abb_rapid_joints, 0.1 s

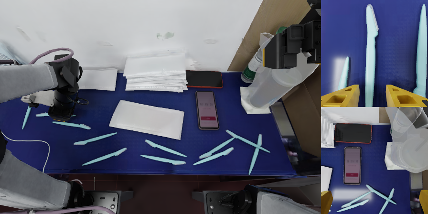R joints -12 78 98 -83 -6 -11, 283 -271 300, 47 1 -88, 2 -100 0, 94. L joints 9 103 58 -41 -33 -81, 294 366 25, -2 55 -83, 100 1 -2, 27. Camera 52 -1 541, 45 1 -89, 0 -100 -1
T_ROB_R: MoveAbsJ [-11.6,77.8,97.9,-82.7,-5.6,-10.9], vmax, fine, tool0;
T_ROB_R: g_MoveTo 94.0;
T_ROB_L: MoveAbsJ [8.5,103.2,57.7,-40.5,-33.2,-80.8], vmax, fine, tool0;
T_ROB_L: g_MoveTo 26.9;

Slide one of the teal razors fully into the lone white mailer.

T_ROB_L: MoveAbsJ [8.9,104.4,56.4,-38.2,-33.9,-79.6], vmax, fine, tool0;
T_ROB_L: g_MoveTo 25.9;
